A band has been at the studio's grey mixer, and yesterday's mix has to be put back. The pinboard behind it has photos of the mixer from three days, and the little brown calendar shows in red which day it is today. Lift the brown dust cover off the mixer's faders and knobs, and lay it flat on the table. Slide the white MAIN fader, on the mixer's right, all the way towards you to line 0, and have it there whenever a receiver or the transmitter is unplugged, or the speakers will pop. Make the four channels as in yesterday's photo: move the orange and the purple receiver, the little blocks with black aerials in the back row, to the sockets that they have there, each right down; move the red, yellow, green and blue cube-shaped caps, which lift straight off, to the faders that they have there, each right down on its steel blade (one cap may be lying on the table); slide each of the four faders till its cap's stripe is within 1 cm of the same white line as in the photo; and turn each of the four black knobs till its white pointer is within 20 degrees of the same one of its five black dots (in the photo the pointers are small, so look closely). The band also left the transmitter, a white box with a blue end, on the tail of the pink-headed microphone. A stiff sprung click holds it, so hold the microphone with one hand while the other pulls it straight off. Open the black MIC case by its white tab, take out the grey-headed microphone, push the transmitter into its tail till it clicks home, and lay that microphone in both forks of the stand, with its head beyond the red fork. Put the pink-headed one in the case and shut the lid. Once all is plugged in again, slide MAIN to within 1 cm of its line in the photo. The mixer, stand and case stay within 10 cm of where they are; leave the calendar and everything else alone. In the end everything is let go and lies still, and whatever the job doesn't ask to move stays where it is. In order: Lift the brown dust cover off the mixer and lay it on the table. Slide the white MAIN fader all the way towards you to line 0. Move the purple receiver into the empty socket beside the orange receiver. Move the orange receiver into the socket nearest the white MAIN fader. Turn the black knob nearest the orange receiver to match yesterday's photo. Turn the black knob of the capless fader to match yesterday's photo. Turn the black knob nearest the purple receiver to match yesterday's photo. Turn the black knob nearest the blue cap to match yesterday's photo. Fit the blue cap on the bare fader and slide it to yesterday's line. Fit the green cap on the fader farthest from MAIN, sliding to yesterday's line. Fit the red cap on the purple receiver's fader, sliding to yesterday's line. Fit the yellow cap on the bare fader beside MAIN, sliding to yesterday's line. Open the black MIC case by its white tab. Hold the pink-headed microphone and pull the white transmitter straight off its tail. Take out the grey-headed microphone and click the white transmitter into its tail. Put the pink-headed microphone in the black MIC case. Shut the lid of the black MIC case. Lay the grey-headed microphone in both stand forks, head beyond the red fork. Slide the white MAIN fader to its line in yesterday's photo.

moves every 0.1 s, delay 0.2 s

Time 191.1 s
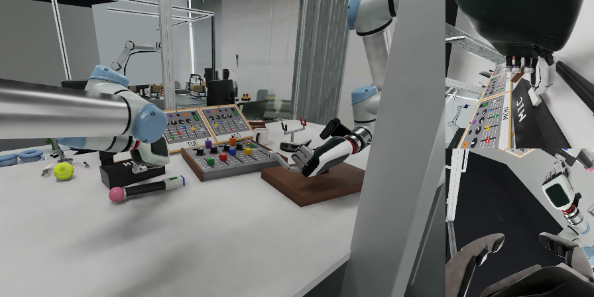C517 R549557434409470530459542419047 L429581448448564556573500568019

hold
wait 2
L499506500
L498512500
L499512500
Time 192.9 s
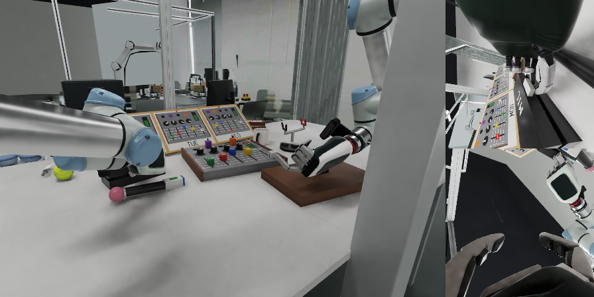C517 R549557434409470530459542419047 L425585452442552563573500568019

L498483503496498495500
L498484503496499495500
L497484504496498496500
L497485505496499496500
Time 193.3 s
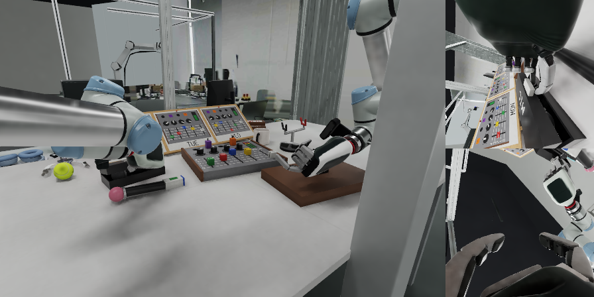C517 R549557434409470530459542419047 L424580452443557559572500569019

L497485506496498496500
L496485507496499495500
L496485507496498496500
L495485507496499496500
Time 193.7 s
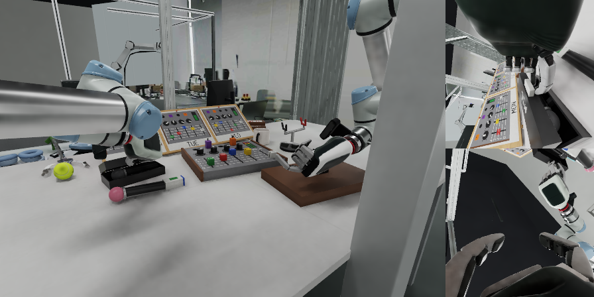C517 R549557434409470530459542419047 L422575454446564554571500571019

L495486507496498496500
L494487508496499495500
L494488509496498495500
L493488509496499496500
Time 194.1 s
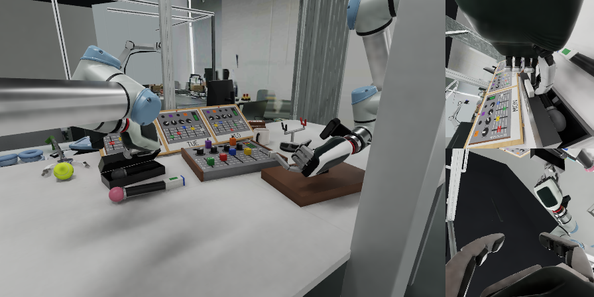C517 R549557434409470530459542419047 L420571456448569550569500572019

L492490509496498496500
L492490509496499496500
L491491510496498495500
L491491510496499495500
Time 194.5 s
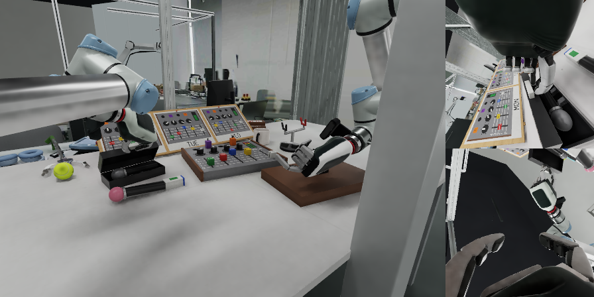C517 R549557434409470530459542419047 L417566460452575545568500573019

L491493510496498495500
L491493510496498496500
L490494511496498496500
L490494511496499496500
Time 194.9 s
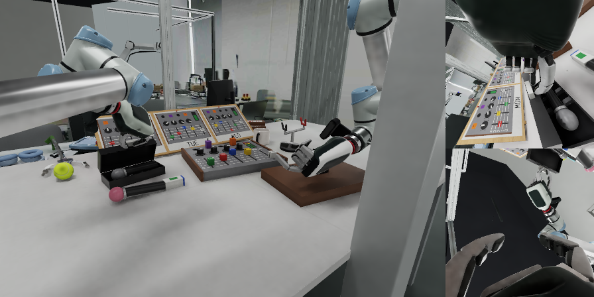C517 R549557434409470530459542419047 L414564463455580540567500575019

L490496511496499495500
L490496512496499495500
L490497512496498495500
L490497512496498496500
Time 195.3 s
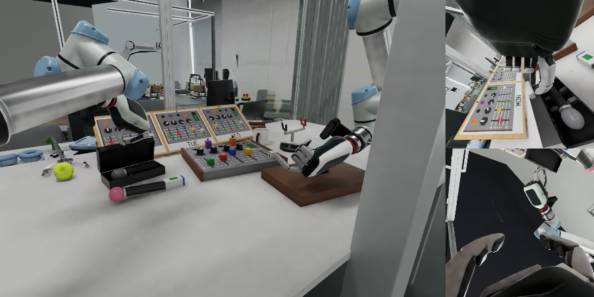C517 R549557434409470530459542419047 L410562468460585534565500576019

L490498512496498496500
L489499512496499496500
L490500512496499495500
L490500512497499495500
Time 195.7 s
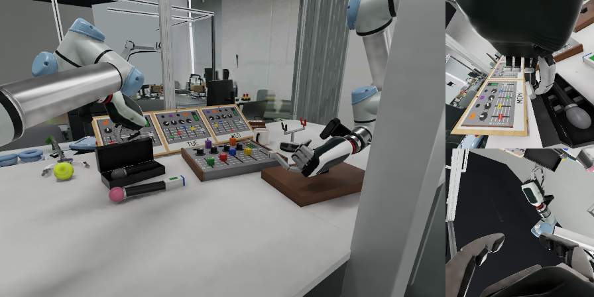C517 R549557434409470530459542419047 L406562471463588530564500577019

L490501512497498495500
L490502512497498496500
L494501508497499497500
L495501507498500497500
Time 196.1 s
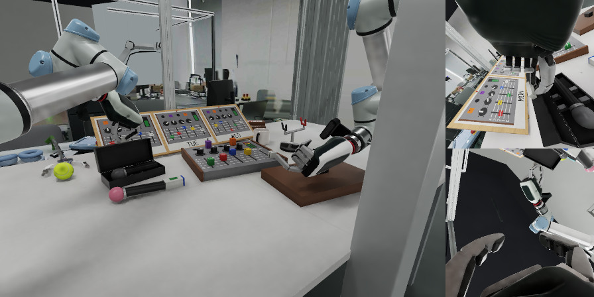C517 R549557434409470530459542419047 L402562476469592524562500579019

L495501507498499497500
L494502508498499497500
L499496502
L503491496
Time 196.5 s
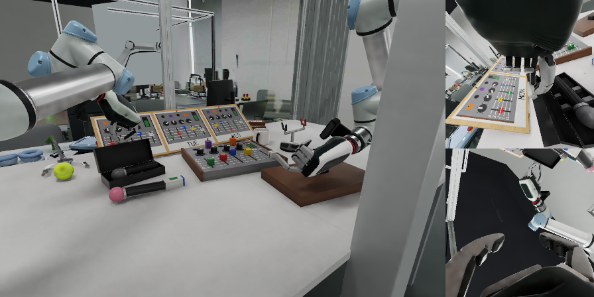C517 R549557434409470530459542419047 L400563478472593522561500579019

L507487493
L506488492
L506488492
L506488492
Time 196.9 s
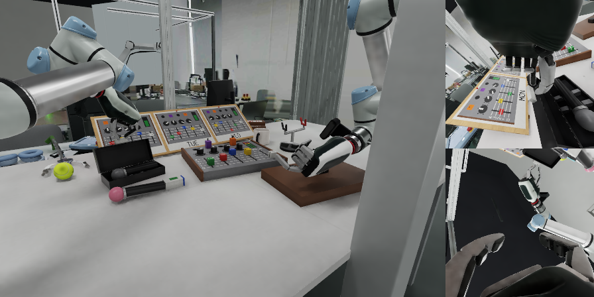C517 R549557434409470530459542419047 L402559476472594522561500579019

L504493495
L502497497
hold
hold
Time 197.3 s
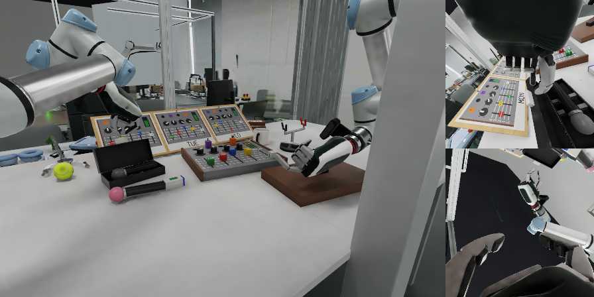C517 R549557434409470530459542419047 L404556475472594522561500579019

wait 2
R499501500499501499500
R495502499496501496500
R490504499492502492500
R486504498488502489500
R484506499486503487500
R484506498483504484500
